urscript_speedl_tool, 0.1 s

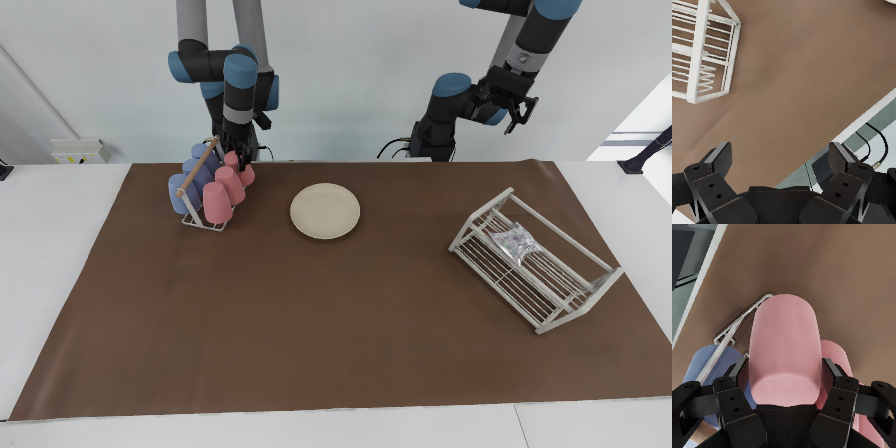R -295 660 688, -27 96 -10, 60 8 -79, 63. L 416 491 663, -2 100 -1, -76 -1 65, 85. Camera 801, 2 82 57, 100 -2 0

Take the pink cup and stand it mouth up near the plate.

speedl(in_tool([-0.035, -0.010, -0.118, 0.00, 0.00, 0.00]), a=5) # right
rq_move(186) # right
speedl(in_tool([0.161, 0.163, 0.009, -0.05, 0.62, 0.11]), a=5) # left
rq_move(0) # left
